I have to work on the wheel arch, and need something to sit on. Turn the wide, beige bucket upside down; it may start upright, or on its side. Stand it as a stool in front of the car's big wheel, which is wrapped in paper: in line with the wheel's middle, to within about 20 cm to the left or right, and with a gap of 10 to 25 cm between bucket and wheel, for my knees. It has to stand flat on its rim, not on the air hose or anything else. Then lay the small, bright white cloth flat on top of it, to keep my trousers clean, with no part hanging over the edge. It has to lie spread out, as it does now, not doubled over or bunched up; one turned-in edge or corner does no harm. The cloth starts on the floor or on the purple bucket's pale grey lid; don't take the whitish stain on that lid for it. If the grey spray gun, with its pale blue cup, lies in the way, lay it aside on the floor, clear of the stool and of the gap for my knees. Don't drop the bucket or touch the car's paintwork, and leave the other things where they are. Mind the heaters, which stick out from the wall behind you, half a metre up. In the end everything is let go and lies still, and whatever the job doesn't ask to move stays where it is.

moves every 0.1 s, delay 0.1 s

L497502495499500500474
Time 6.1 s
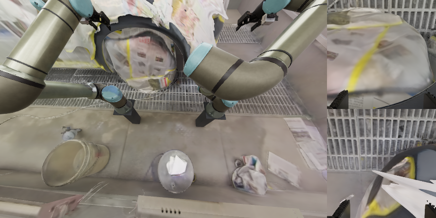C565 R625584427502588548400500505088 L397582439503588547400500506088

L494504490498499499474
L491505486498499499474
L492505487498499499490
L492505487
L492505487498499499500
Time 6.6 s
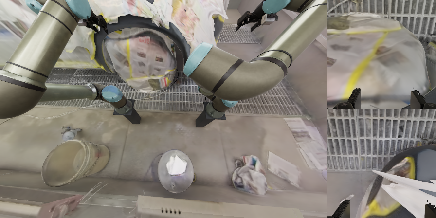C565 R625584427502588548400500505088 L394584434503589545400501505062

L492505486
L492505487497499499500
L492506487
L491505487497499499500
L492505486
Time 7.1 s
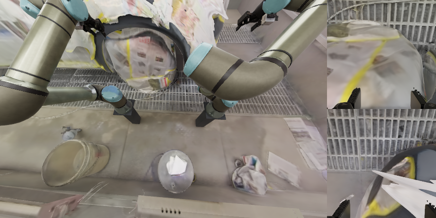C565 R625584427502588548400500505088 L390586428504591542400503504062

L493505487498499499500
L493505487498499499500
L493505488
L492506487498499499500
L493506486
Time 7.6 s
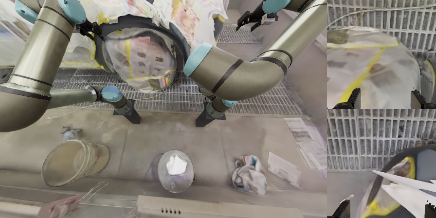C565 R625584427502588548400500505088 L387589422505592539400504502062

L493506486498499499500
L493506486498499499500
L492506486497499499500
L493506487
L494505487498499499500
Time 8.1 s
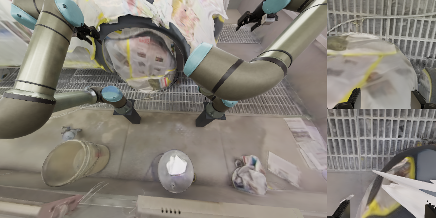C565 R625584427502588548400500505088 L384591416505593536400505501062

L494506487
L493506486498499499500
L493507486498499499500
L493506486
L493506486498499499500
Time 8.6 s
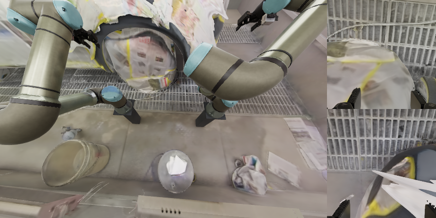C565 R625584427502588548400500505088 L381594410506594534400507499062

L493506487
L494506488498499499500
L494506487498500499500
L494506487497499499500
L494507486
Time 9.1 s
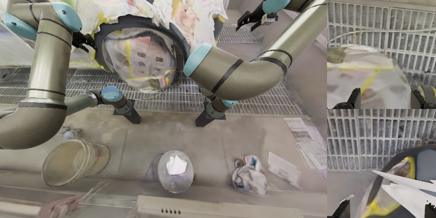C565 R625584427502588548400500505088 L378597404507595531400508498062

L494507486498499500500
L494507485
L494506486498499499500
L494506486
L494506488498499499500
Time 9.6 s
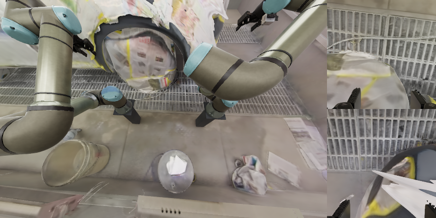C565 R625584427502588548400500505088 L375600398507596528400509496062

L495507487
L495507487498499499500
L495507485
L494506486498499499500
L494507486498499499500
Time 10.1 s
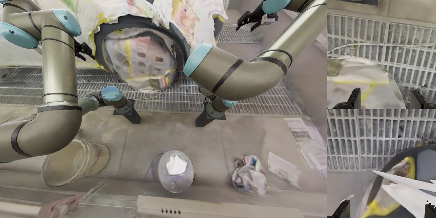C565 R625584427502588548400500505088 L372603392508596526401510494062

L494507486
L495508486498499499500
L495506487
L495506487498499500500
L495506487498499500500
